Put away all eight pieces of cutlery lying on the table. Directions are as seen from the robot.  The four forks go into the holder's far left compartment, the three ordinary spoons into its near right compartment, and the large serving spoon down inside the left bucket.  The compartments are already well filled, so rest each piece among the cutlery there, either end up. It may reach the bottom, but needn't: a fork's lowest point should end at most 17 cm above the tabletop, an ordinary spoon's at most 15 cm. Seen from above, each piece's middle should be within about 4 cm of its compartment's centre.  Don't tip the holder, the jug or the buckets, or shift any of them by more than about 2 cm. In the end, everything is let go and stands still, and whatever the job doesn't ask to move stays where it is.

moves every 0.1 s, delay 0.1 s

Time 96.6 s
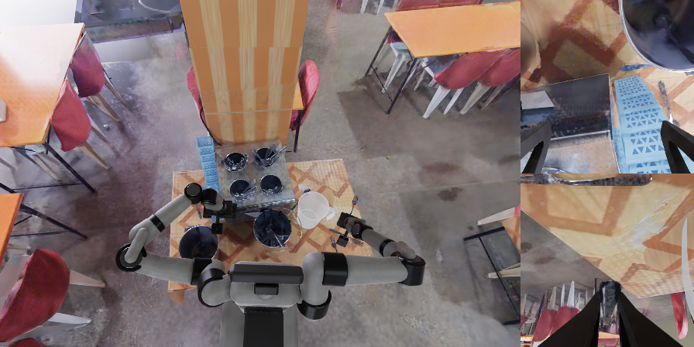C560 R612813369522587545410501543014e609701292 L464785361499600501400499501089e404724302

R497489512500505501490
R496489512500505501490
R496493510501503501490
R497498505
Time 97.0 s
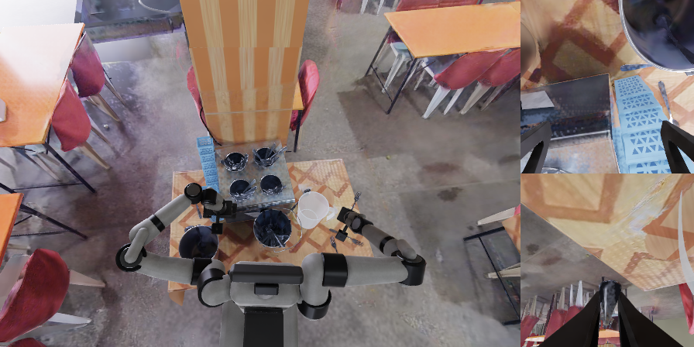C560 R612809373524587544413499549014e609700292 L464785361499600501400499501089e404724302

hold
hold
hold
R497496505500502500490
R495492509500503501490
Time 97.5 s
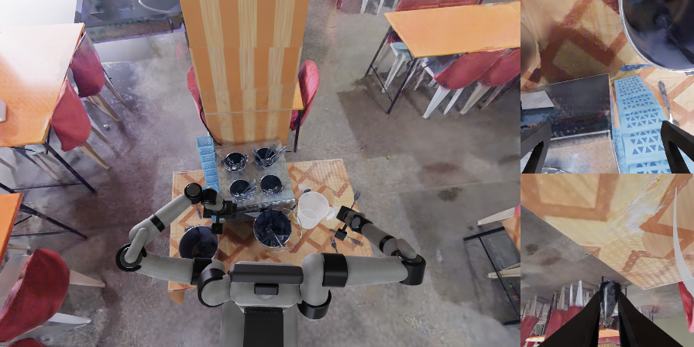C560 R611808373524587544413499550014e609700293 L464785361499600501400499501089e404724302

R493489512501503502490
R493488513501503501490
R494490511501504501490
R493489512501503502490
